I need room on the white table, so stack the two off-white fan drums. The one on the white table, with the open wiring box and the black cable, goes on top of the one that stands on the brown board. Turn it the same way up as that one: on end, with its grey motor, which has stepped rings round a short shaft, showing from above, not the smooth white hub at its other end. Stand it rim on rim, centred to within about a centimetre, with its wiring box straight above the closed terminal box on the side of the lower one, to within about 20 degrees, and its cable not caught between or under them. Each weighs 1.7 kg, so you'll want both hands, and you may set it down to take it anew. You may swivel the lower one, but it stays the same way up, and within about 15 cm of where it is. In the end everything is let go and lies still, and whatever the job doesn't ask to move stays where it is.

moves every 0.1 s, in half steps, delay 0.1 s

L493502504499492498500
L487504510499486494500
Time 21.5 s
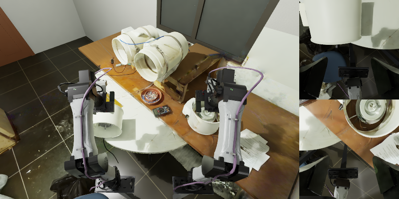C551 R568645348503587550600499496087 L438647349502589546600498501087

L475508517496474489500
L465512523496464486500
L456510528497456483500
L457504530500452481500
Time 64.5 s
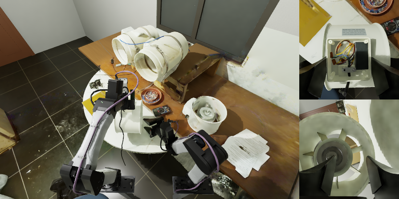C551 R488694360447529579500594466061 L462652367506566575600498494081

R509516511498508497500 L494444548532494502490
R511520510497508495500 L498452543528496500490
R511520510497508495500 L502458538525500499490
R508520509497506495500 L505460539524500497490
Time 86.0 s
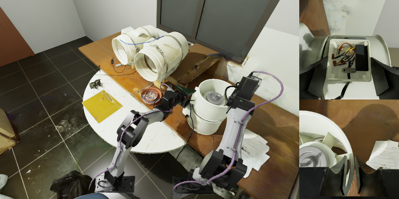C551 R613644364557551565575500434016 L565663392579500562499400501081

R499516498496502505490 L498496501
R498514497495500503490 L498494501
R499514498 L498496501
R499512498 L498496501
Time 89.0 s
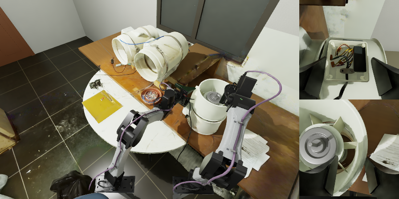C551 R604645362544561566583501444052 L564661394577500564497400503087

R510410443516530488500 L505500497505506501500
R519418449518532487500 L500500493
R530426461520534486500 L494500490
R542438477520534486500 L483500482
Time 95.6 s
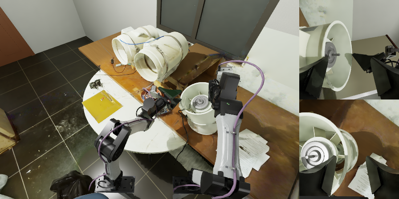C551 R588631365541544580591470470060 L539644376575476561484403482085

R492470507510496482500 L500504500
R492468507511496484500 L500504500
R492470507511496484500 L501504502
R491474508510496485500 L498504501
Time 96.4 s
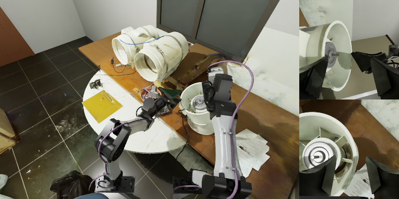C551 R583632368538541583589461479060 L539644376575476561484403482085

R503472498511504496500 L500504500
R503472498511504496500
R503476498510504497500
R503482498507502496500
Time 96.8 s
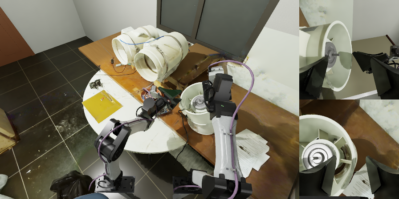C551 R584630368539538584589460477060 L539644376575476561484403483085

R502492499
hold
hold
R498504501
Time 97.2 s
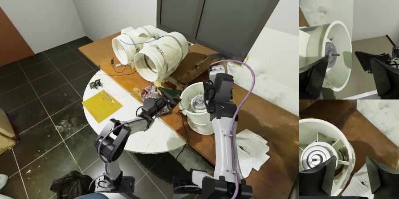C551 R584628367540535585588459475060 L539644376575477562484403483085

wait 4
R505510504
R510520508
R516530511
R520532514
R519520512
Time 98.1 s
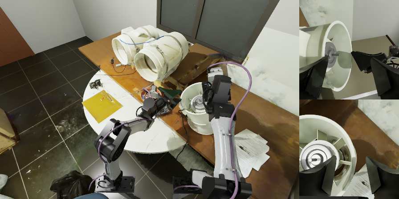C551 R585633368540537584588458476060 L539644376575477562484403483085

R519512512
R514508512505498501500
R514510512
R513512511
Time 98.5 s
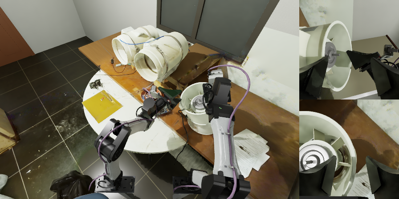C551 R587636370541536583587458475060 L539644376575477562484403483085

R512510512
R512510512502496503491
R512512512502498503491
R512514512502498503494
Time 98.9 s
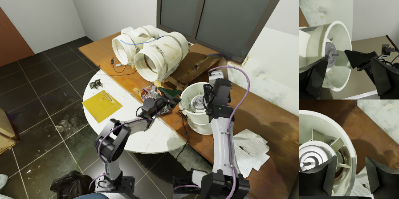C551 R588638370541535584587459475052 L539644376575477562484403483085

R508512509499498503460
R507508508499498503460
R507504508499498503465
R501508509500496504487
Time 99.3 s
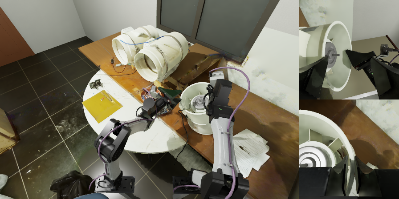C551 R589638371542535584587458474013 L539644376575477562484403483085

R501508509500496504489
R501508509499496503489
R500508507499494503489
R500508507
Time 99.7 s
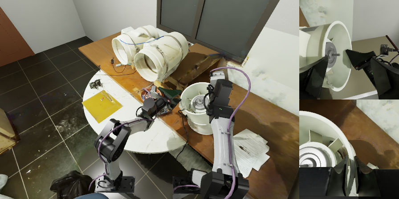C551 R590638371542535584588460473012 L539644376575477562484403483085

R500508507
R499508505
R498508504
R499508503
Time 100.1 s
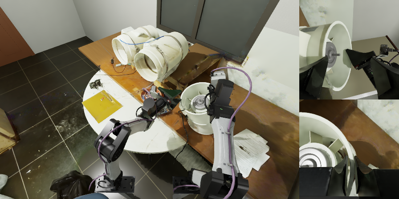C551 R590638371540534585588461474012 L539644376575477562484403483085

R499508503
R499508503
R499508503
R499508503
R499508503
R498508501
R496508498
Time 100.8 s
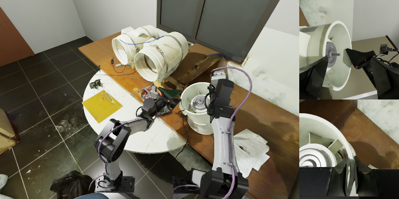C551 R590638372540534585588461474011 L539644376575477562484403483085

R496508498
R497508499 L492494495
R497508499 L483488491
R496508498 L465482481
R496506498 L449474472501500502500
R501506497496500500490 L451494480499500503500
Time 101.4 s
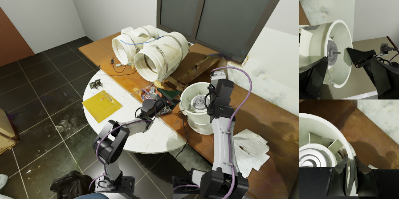C551 R590638372540534585588460474011 L537647374575481563486402486085

R503508498495502503490 L454500493504500500500
R508508498495500508490 L464476505518498492500
R511504498495500512490 L473464514527498486500
R517504497496500516490 L487468522530498484500
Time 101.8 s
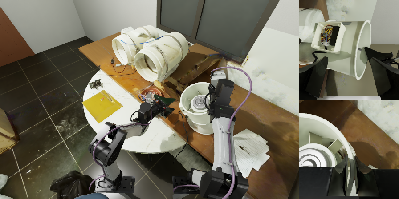C551 R590638372538535586589461476011 L531664373575500566498400502085

R523506496495502519490 L494474529530498484500
R526506494495506524490 L503464536534498482500
R530508492496510525490 L507442540539498479500
R528508488496512521490 L508414537542498477500
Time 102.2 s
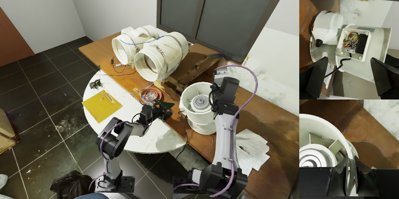C551 R592639374532539586592466481011 L532679376575509566504401509085

R529510485496516521490 L516388542546498472500
R530514487496516521490 L523368547550498470500
R529512485497518518490 L520362542550498470500
R528512484497518518490 L517372536546498472500
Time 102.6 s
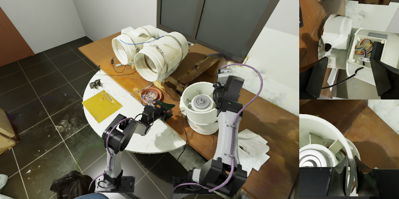C551 R593639375528541587594471484011 L534684379575511565506401510085

R525512483496520516490 L511372531544498472500
R528512484496520516490 L516374535544498472500
R528512484494520517490 L518374534542498473500
R529514483494520517490 L519374533542496473500
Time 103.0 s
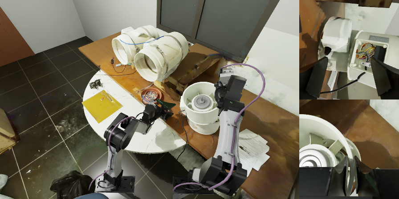C551 R594640375526542587595473485011 L535685382575511565506401509085

R529514483494520517490 L520376530542496473500
R526512482496522516490 L516380528540496474500
R525512480495522515490 L516382530540496474500
R526512482495522515490 L515382533540496474500
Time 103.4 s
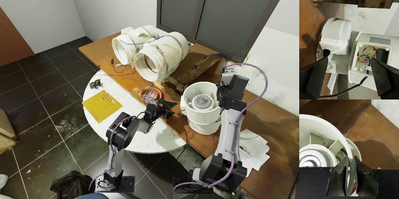C551 R595640375524544587596476485011 L537685383575510565506401508085

R526512482495522515490 L516380530540496474500
R524512481495522515490 L513380525540496474500
R524512481495522512490 L509378523539498475500
R521512481495522512490 L506376522539496475500
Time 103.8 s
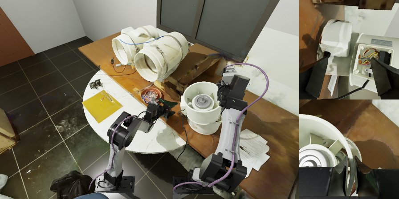C551 R596640376524544587596477485011 L538685384575510566506400508085

R521512481495522512490 L506376522539496475500
R519512482495520512490 L506378522537496473500
R519510482495520512490 L504386519536498474500
R519510482495520512490 L502402511532498476500
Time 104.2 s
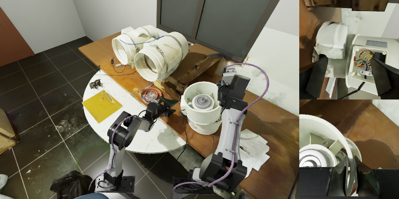C551 R596640376524544586596478485011 L539681386574505567504400504085

R518508483496520509490 L498424504526500482500
R516506484498518508490 L496440500521500485500
R514506485497518507490 L497450499518500487500
R514506485499516505490 L499458498514500489500
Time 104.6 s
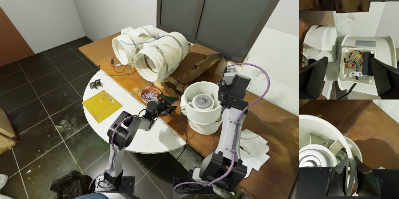C551 R596641375524545586597480483011 L540675387574497567499400496085

R512504486498512504490 L499468498511500491500
R510502489497508499490 L497478499506500494500
R508502490499506498490 L497488499
R508500490498506497490 L499494498
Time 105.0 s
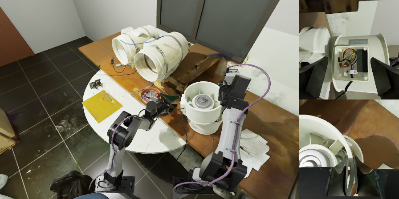C551 R597641375526546585596484479011 L540671387574491566495401491085

R508500493
R506500494
R506500494
R504500495
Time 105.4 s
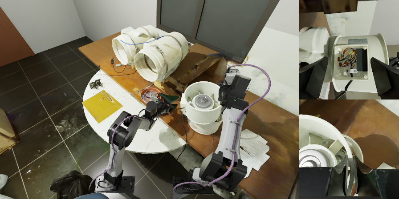C551 R597642374527547584596484478011 L540671387574490566495401491085

R504498495
R504498495
R504500495
R504500495
R504500495
R502498496
hold
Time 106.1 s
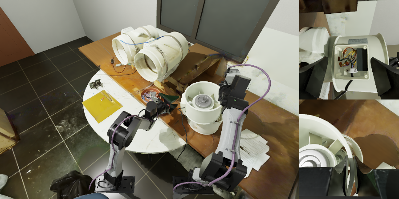C551 R598642374528547584596484477011 L540671387574490566495401491085

hold
hold
hold
hold
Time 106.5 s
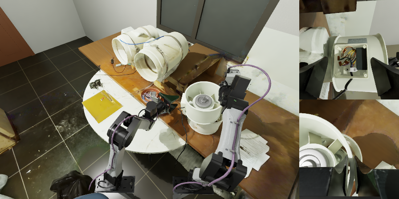C551 R598642373529547583596484476011 L540670387574490566495401491085

L500506500
L500506500
L500506500
L505502492498494504500
L511498484497490507500
L516498484499490505500
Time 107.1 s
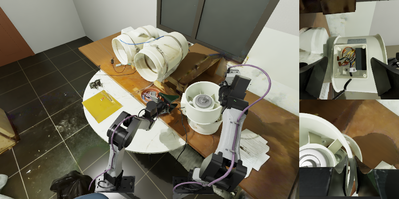C551 R598642373529547583596483476011 L540669387573490567495401491085

L521504485499494505500
L516528495498494508500
L510540501496496509500
L508538502498496508500
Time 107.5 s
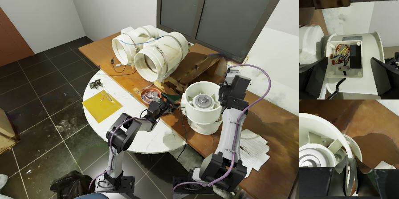C551 R598642373529547583596483476011 L543666385572490569495401491085

L510538501500498507500
L518536499496500500500
L522534498495500496500
L522534498493500492500
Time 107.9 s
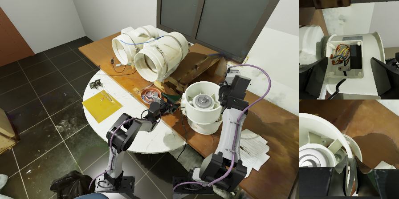C551 R598642373529547583596483476011 L544666384571490570495401491085

L523530500492502486500
L523520503492502482500
L522514501494502482500
L522506498497502483500
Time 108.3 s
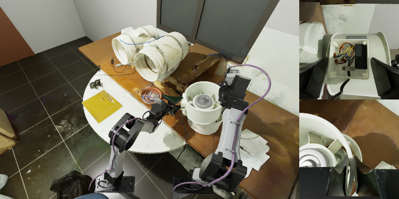C551 R598642373529547583596483476011 L546669384571491570491401496085

L519502500499502482500
L513504506501500486500
L511506507503500489500
L510506506502500492500
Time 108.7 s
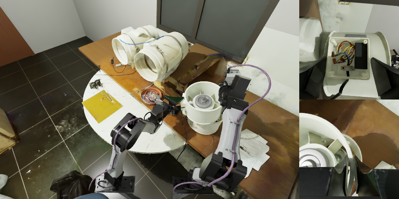C551 R598642373529547583596483476011 L547669383571488570485401499085

L509508504503500493500
L509508504504500495500
L509508504504500495500
L507506503
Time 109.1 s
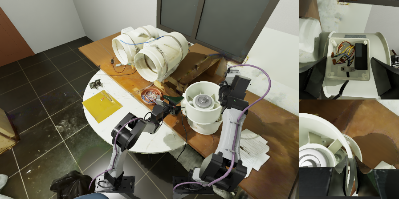C551 R598642373529547583596483476011 L548669383570487570484401499086

L503504501
hold
hold
hold
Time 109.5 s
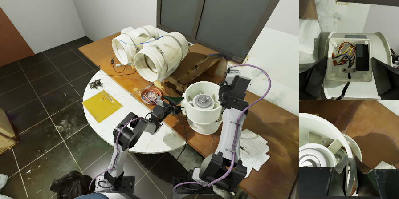C551 R598642373529547583596483476011 L548669384570485570482402497086

L501506502
L501506502
L500506500
hold
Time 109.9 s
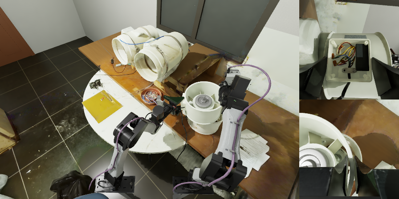C551 R598642373529547583596483476011 L548669384570485570482402497086

hold
L503502498
L505500497
L505500497500500500460
L504500500500500500460
L503502501498500501460
L503502501498500501460
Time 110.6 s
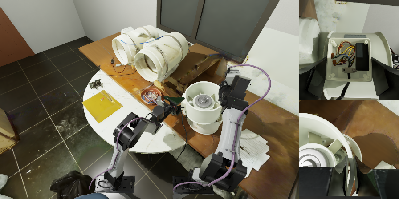C551 R598642373529547583596483476011 L549669383570485570481402497081

L503502501498500501460
R501500502498498501490 L503498501499500503490
R503498501499498503490 L503494501499500505490
R505494501499498505490 L504484502498502508490
R509490504499498510490 L504478502497502511490
R512488505499498514490 L504468502496502516490
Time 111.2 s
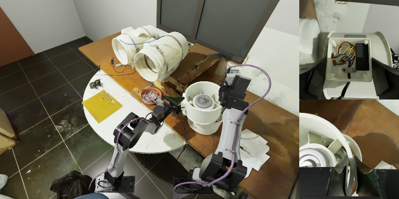C551 R598642373530548583595483475011 L549669383570485569482402497081

R511484507499498517490 L501460502495502519490
R511478510502496520490 L501454502494502522490
R510472508503498521490 L501448502494502522490
R509466511506498522490 L502444503495504519490
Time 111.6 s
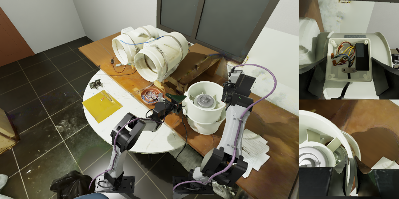C551 R602644372528554579596489474011 L551666384572491569490401498081

R508458514510498520490 L504440502494504517490
R510452517512498516490 L509440504495506515490
R513446522516498511490 L515440505495506512490
R515440526520496507490 L517444509497506507490
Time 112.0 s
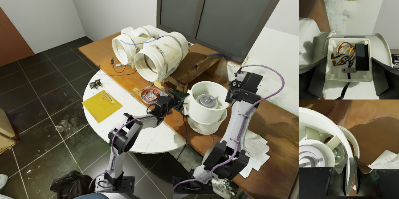C551 R606646370526562574595497469011 L554663386575500566500400500080

R517436532523496503490 L521448511498506501490
R519432535524496497490 L523450512501506497490
R520430537526494494490 L524452513501506495490
R514430536527492491490 L520454509502504492490
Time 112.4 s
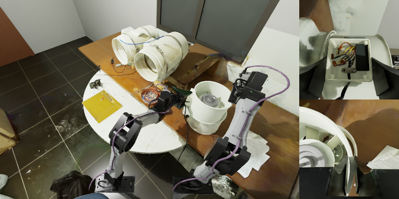C551 R610647369527565571593501464011 L557661387577506564506400502080

R513428537527492491490 L517456506503504489490
R514428538527490491490 L517456506503504489490
R515428537527490491490 L519456505503504489490
R515428537527490491490 L519456505503504489490
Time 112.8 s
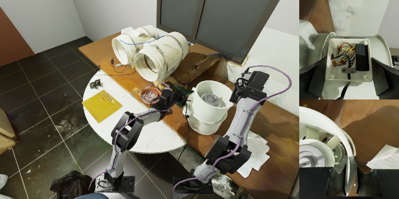C551 R612647369528566570592501462011 L560661389578506562506400502080

R514428536528490488490 L518456503503504489490
R513428537528490488490 L516456504503504489490
R513426537528488488490 L515456502503504489490
R509426539528488488490 L510456501503502489490
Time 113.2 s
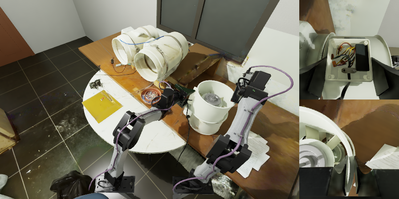C551 R613647369529566569592501460011 L562661390579506561507400502080

R507426540528486488490 L507456500503502489490
R506426541528486488490 L505456501503500489490
R506426541528486488490 L504456500503500489490
R506426541528486488490 L504456500503500489490
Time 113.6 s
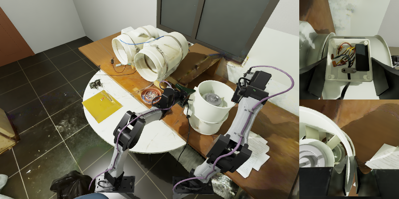C551 R614647369529566569591501460011 L563661390579507560507400502080

R503426540530486487490 L504458500503500489490
R503426540530486487490 L504460500503500489490
R502428538530486487490 L502462499503500489490
R500428539530486487490 L500462500503500489490
